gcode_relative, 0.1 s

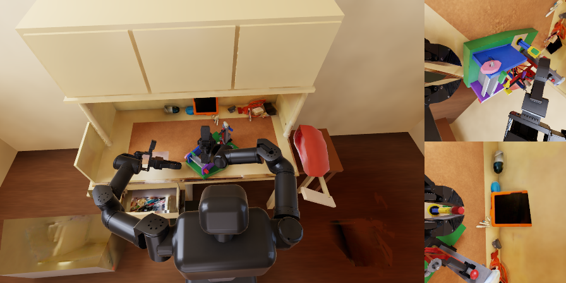R 624 42 141, 87 -2 -50, -3 -100 0, 15. L 464 212 67, -4 -94 -34, -71 -22 67, 23. Camera -165 36 1249, 55 -2 -83, -5 -100 -1

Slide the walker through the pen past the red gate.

T1 G91 G1 X-0.4 Y1.4 Z-0.1 A0.0 B0.0 C0.5 S29.5
T2 G91 G1 X0.0 Y0.0 Z0.0 A0.0 B0.0 C0.0 S23.7
